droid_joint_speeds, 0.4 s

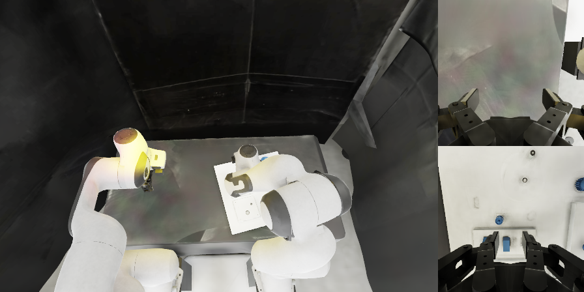R joints -8 2 22 -156 -4 158 -39, 394 -153 74, 2 0 -100, 19 -98 1, 33. L joints 0 -41 -1 -153 1 112 45, 331 248 311, 1 2 -100, -100 3 -1, 85. Camera -85 -27 1222, 52 -1 -85, -5 -100 -2

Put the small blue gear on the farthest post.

[-0.20, 0.37, -0.20, 0.50, -0.16, -0.15, -0.27, 0.62, 0.00, 0.00, 0.00, 0.00, 0.00, 0.00, 0.00, 0.00]
